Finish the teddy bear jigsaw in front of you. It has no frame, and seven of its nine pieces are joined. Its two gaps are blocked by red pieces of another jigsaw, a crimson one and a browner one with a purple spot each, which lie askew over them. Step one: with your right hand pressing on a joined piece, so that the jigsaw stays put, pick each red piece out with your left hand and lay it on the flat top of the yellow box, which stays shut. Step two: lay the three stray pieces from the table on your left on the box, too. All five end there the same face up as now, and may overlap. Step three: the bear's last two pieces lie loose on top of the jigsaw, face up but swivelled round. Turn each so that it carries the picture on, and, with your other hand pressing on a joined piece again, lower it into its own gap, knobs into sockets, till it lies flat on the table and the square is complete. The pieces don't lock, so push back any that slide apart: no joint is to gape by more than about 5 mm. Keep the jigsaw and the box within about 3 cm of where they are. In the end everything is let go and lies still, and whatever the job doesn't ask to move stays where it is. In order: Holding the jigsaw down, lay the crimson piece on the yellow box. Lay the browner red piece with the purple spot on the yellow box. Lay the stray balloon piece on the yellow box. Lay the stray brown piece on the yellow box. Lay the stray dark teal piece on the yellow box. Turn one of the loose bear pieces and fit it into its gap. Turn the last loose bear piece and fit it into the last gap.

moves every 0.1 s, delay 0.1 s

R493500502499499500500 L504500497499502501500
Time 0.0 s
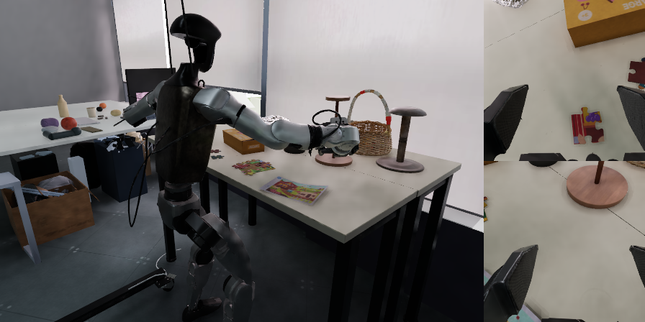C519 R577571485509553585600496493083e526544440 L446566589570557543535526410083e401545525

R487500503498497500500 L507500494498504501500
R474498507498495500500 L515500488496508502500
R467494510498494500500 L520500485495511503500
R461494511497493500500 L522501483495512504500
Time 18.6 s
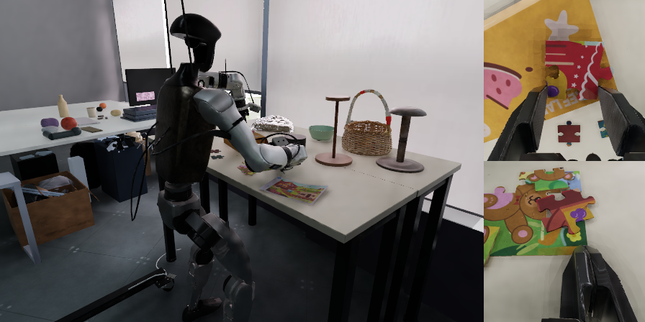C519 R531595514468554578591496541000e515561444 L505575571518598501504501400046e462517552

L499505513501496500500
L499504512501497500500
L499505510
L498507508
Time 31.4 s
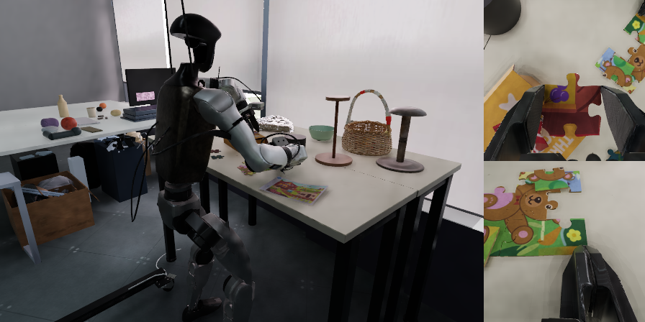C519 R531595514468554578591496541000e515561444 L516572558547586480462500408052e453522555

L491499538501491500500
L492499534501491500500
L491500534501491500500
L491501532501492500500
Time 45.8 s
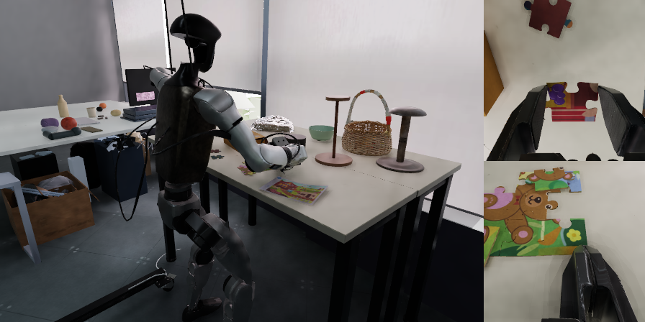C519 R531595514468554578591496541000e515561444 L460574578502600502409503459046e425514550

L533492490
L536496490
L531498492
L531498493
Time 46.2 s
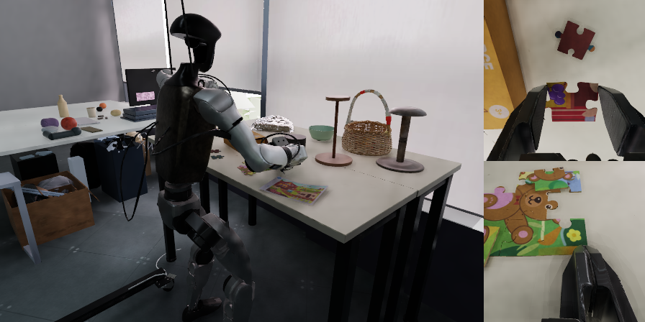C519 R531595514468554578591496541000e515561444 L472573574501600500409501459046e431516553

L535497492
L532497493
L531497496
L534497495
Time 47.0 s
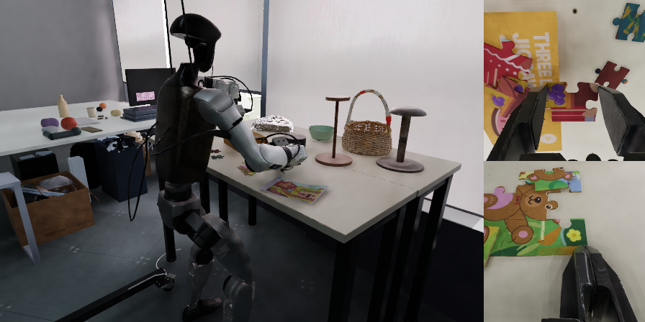C519 R531595514468554578591496541000e515561444 L495573567501600500408501460046e449520555

L526500498
L521503498501498500500
L518503498
L516502500
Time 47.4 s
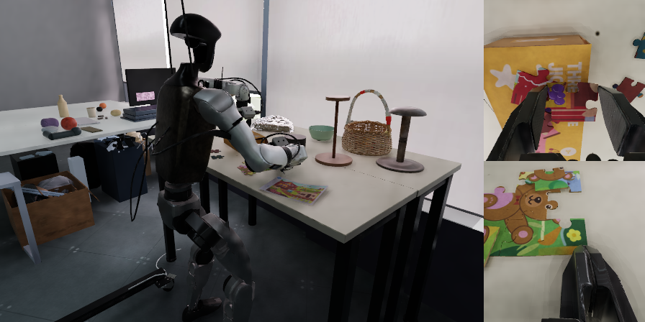C519 R531595514468554578591496541000e515561444 L503575565500600500409500459046e458522554

L513501500
L511500500e511494495
L510499500e510493496
L509501499
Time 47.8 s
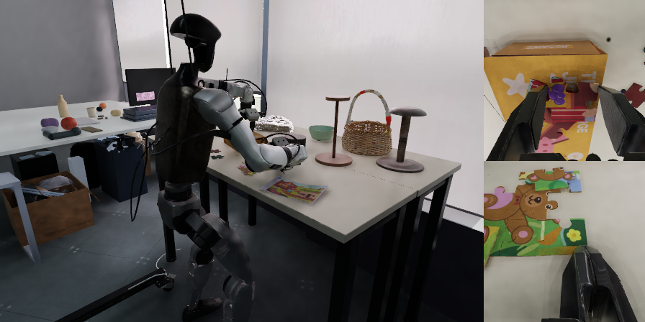C519 R531595514468554578591496541000e515561444 L506576565500600502409501458046e462522552

L508504498
L509502499
L506501499
L504500500
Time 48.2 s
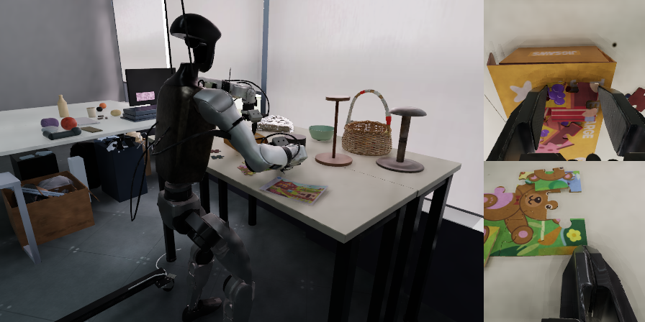C519 R531595514468554578591496541000e515561444 L508578565500600501409501458046e464522551

L502499500
hold
L502499499
L502499499
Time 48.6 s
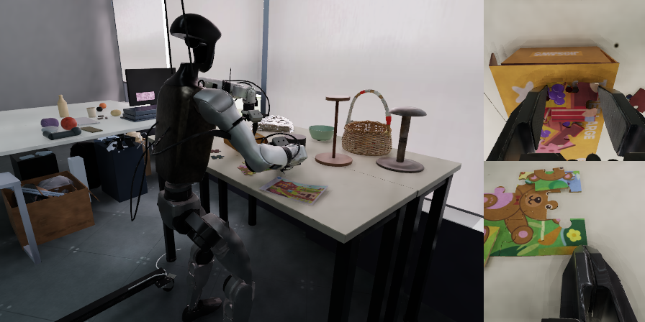C519 R531595514468554578591496541000e515561444 L509578565500600501409501458046e465522551

L502499499
L502499499
L502499499
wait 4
L500500501
L499501501500499501500
L498502501500500501514
L498501501500500501507
hold
L498501501
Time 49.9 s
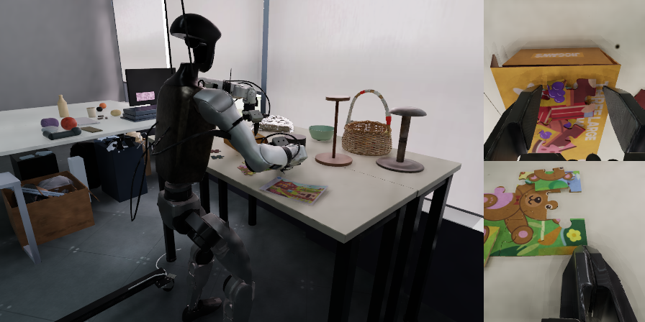C519 R531595514468554578591496541000e515561444 L509578565500600501409501458054e465522551

L498501501
hold
L498501501
L497497501
L497494501
L483491501503504501500
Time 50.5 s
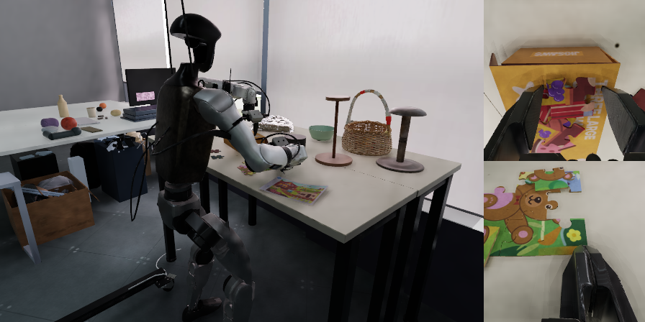C519 R531595514468554578591496541000e515561444 L508577565500600501410500457054e463521552

L470489500505509502500
L476493498504508502500
L477498495504510502500
L471501498506511501500e472488503
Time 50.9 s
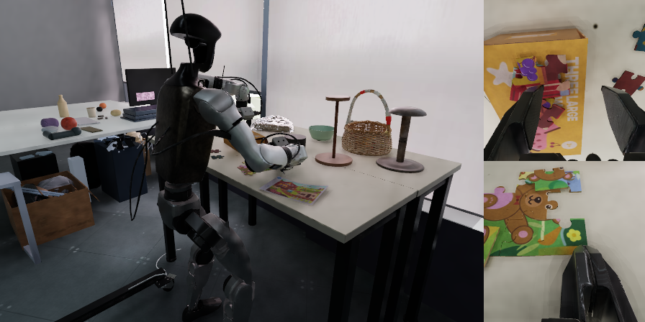C519 R531595514468554578591496541000e515561444 L499574565498600505406500465054e454518554

L465501499507512501500e467487503
L465509496506513502500
L464517496506513503500
L463519497506513502500
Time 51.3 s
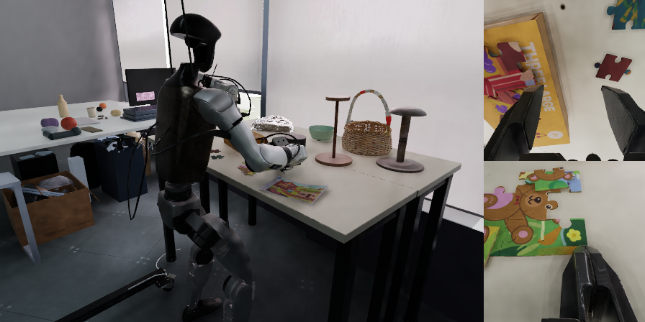C519 R531595514468554578591496541000e515561444 L486576567498599514403502476054e444515554

L476514497504510502500
L478517497504510501500
L476521498504509501500
L471523498504509502500
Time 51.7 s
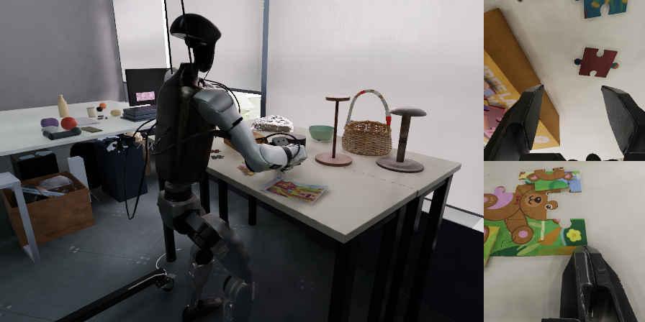C519 R531595514468554578591496541000e515561444 L476581567499598520401502486054e436515554

L478519498504509501500
L485519498503507501500
L490519498501504501500
L493518499
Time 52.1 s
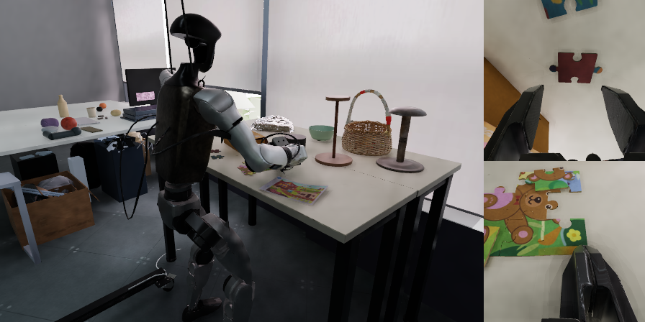C519 R531595514468554578591496541000e515561444 L471588566500597523400502494054e432516553

L494515499501502501500
L494513500
L494511500
L495509499
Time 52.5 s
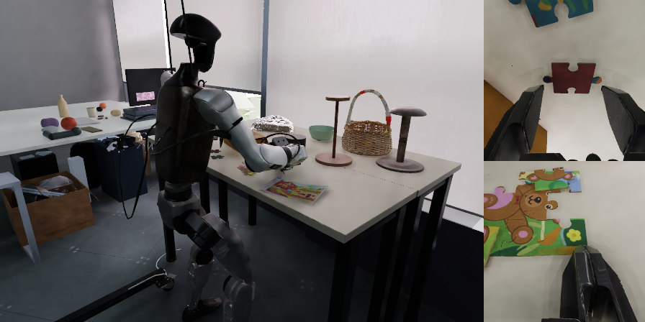C519 R531595514468554578591496541000e515561444 L470591566501597524400502496054e433517554

L496509499
L496510499
L496510499
L496507500
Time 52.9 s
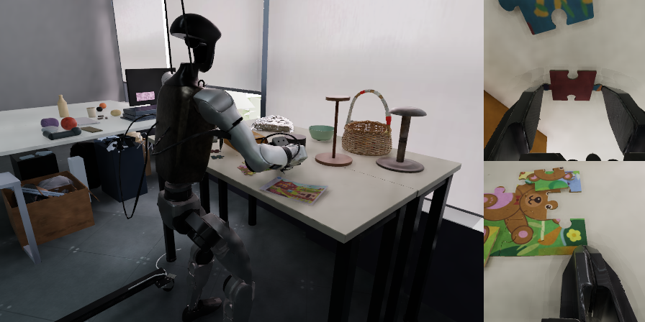C519 R531595514468554578591496541000e515561444 L470594566501597524400502496054e434518554

L496505500
L496504499
L496503498
L496503498
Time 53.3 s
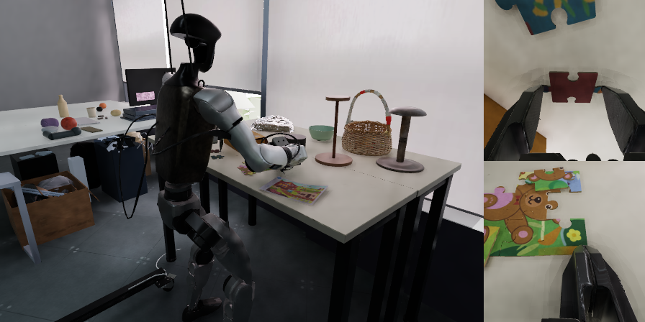C519 R531595514468554578591496541000e515561444 L470594566501597524400502496054e434519554

L496503498
L496503498
L496503498
L496502499
L497502499
L497502499
L497502499
L497502498
L497502498
L497502498
L497502498
L497502498
L497502499
L498502499
L498502499
L498501499
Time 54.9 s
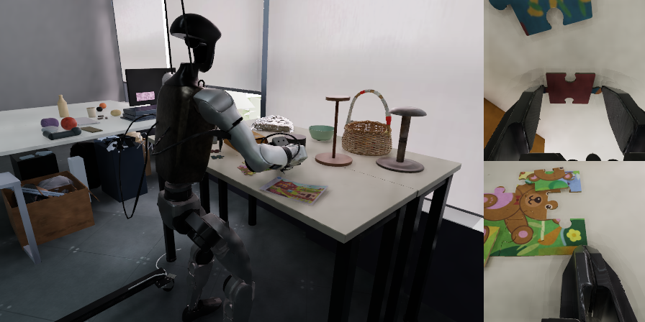C519 R531595514468554578591496541000e515561444 L469595566500597524400502495054e434519554

L498501499
L498501499
L498501499
L498501499
L499502497
L501503495500501500500
L501504496
L501504497
L500503499
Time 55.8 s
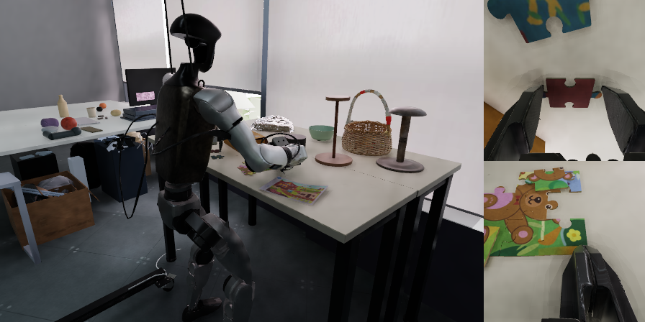C519 R531595514468554578591496541000e515561444 L469596565500597524400501496054e434519554

L500503499
L500500500
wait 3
L500501499
L499502499
L499502499500500500495
L499502499500500500495
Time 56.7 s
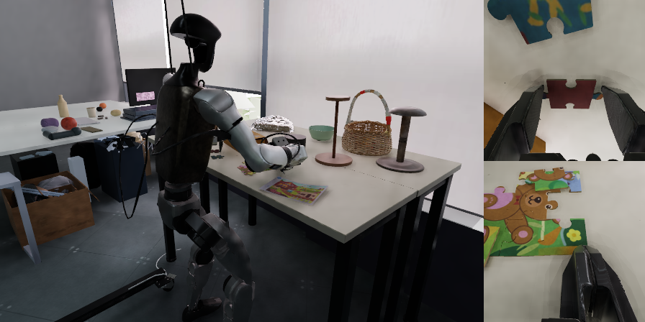C519 R531595514468554578591496541000e515561444 L470596565501597525400502496051e435520554

L498502499500500500495
L498502499500500501495
L498502498500500501495
L498502499500500501495
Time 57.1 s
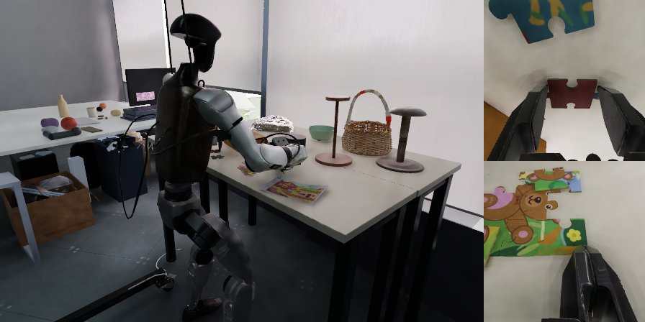C519 R531595514468554578591496541000e515561444 L470596566502597525400503496044e435520554

L498502498499500501495
L498502498499500501495
L498502498499500501495
L498501498500500501508
